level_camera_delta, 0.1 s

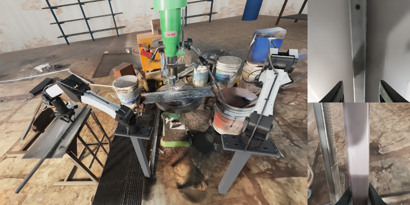R 782 555 727, 90 42 10, -5 33 -94, 13. L -668 599 640, -3 100 -1, 99 3 -11, 38. Camera 569, -7 62 78, 99 12 0

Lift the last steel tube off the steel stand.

R495535505500500503487 L499514500501500501501
